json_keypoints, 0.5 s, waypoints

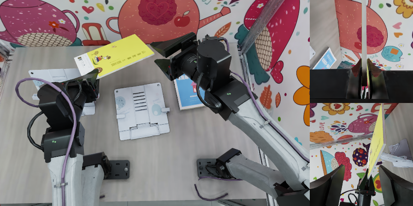R 317 17 320, 78 55 -28, -23 -16 -96, 60. L 281 216 266, 93 -1 -37, 36 13 92, 6. Camera -23 28 810, 35 0 -94, -2 -100 -1
{"right": {"points": [222.8, -49.6, 354.0, 326.1, 23.2, 358.4, 307.3, 10.6, 281.8]}, "left": {"points": [169.3, 217.3, 310.3, 285.8, 218.1, 278.6, 276.2, 214.6, 254.1]}}

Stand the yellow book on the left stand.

{"right": {"points": [222.8, -49.6, 354.2, 326.1, 23.2, 358.3, 307.3, 10.6, 281.9]}, "left": {"points": [178.0, 222.5, 323.0, 295.8, 236.6, 302.8, 291.2, 233.6, 283.6]}}
